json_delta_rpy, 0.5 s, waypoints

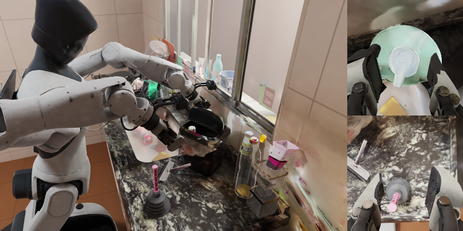R 369 -401 457, 67 0 -75, 0 -100 0, 52. L 656 -55 333, 64 -14 -75, -21 -98 0, 51. Camera 146 -1028 932, 28 82 -50, 95 -32 0

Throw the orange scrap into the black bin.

{"right": {"position": {"x": 0.0, "y": 0.1, "z": -0.1}, "rotation": {"roll": 0.0, "pitch": -0.1, "yaw": -0.1}}, "left": {"position": {"x": -81.4, "y": 47.8, "z": 13.2}, "rotation": {"roll": 3.7, "pitch": 6.0, "yaw": -6.0}, "grip": 0.18}}
